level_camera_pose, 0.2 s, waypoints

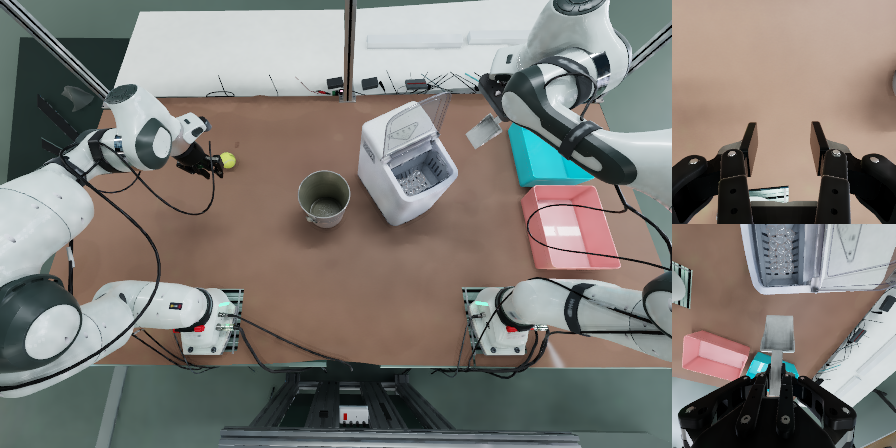R 476 629 541, 26 95 18, -42 -6 91, 19. L -416 794 443, 12 99 0, 99 -12 0, 45. Camera 1066, -1 95 32, 100 1 0
R619657385526595518458494591019 L396698361512599500599488500045

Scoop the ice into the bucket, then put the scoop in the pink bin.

R619657384526595517458495591000 L396698361512599500599488500044
